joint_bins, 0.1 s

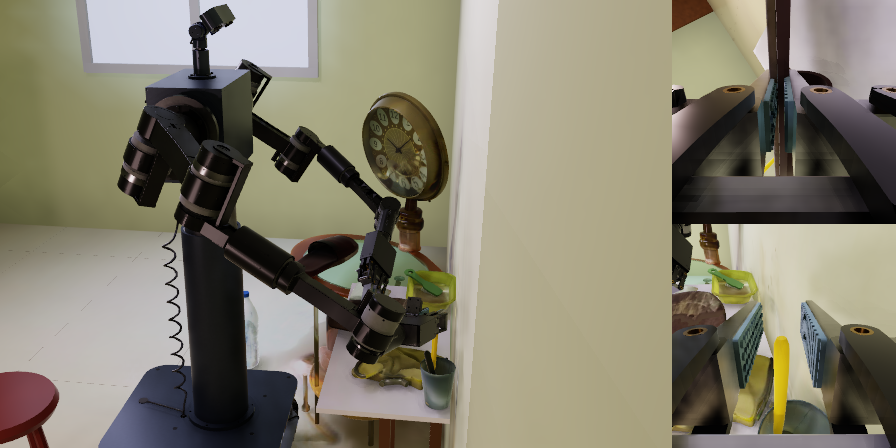R joints -24 40 -31 -5 -84 62, 578 -396 210, 35 90 -25, 94 -34 11, 26. L joints 33 87 -38 34 -52 44, 424 -129 99, -12 -89 -44, 54 31 -78, 4. Camera 525 -1775 909, -10 93 -34, 99 11 0

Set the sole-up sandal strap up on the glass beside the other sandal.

131 114 112 127 130 131 84 115 119 111 154 129 92 0
